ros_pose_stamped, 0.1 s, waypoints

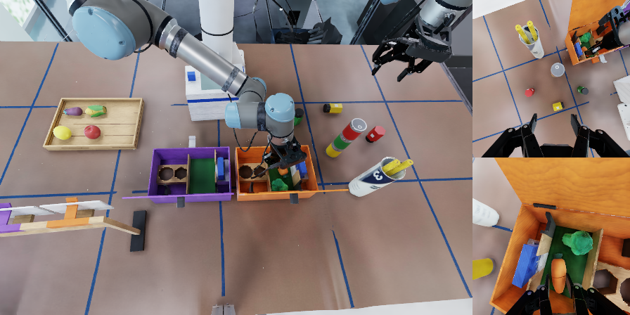R 528 226 45, 12 24 -96, 28 -94 -20, 38. L 367 514 316, 1 0 -100, -36 -93 0, 75. Camera 850 -8 793, -43 7 -90, 7 100 5
right_pose: {position: {x: 0.5282, y: 0.2264, z: 0.0452}, orientation: {x: -0.982, y: -0.136, z: -0.076, w: 0.110}}
right_gripper: {position: 0.0380}
left_pose: {position: {x: 0.3674, y: 0.5143, z: 0.3165}, orientation: {x: 0.983, y: -0.183, z: 0.004, w: 0.000}}
left_gripper: {position: 0.0751}

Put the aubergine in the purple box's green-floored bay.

right_pose: {position: {x: 0.5271, y: 0.2220, z: 0.1185}, orientation: {x: -0.981, y: -0.141, z: -0.074, w: 0.109}}
right_gripper: {position: 0.0381}
left_pose: {position: {x: 0.3675, y: 0.5141, z: 0.3162}, orientation: {x: 0.983, y: -0.183, z: 0.002, w: 0.000}}
left_gripper: {position: 0.0750}
